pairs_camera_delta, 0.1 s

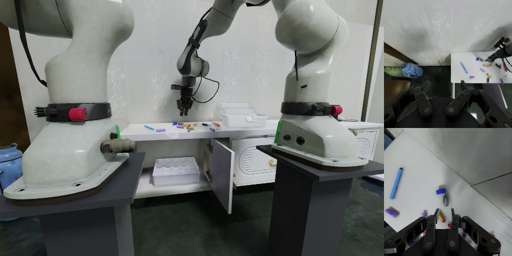R -52 -89 982, -14 95 27, 59 -14 80, 37. L -380 -349 638, -10 77 63, 98 -4 20, 88. Camera 498, 0 -98 -19

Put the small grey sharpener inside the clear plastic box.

R: position x=-14 y=+12 z=+14 rotation rx=+0.7 ry=-1.9 rz=-0.6 grip=-1
